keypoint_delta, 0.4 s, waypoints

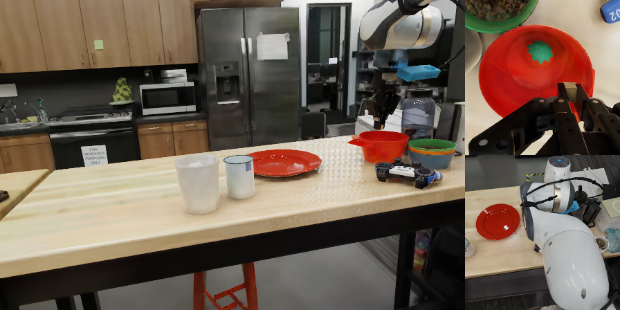R 423 195 930, -6 99 9, -86 -1 -50, 13. Camera 314, -2 27 96, 100 7 0

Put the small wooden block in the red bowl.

R518543543479499498502498513
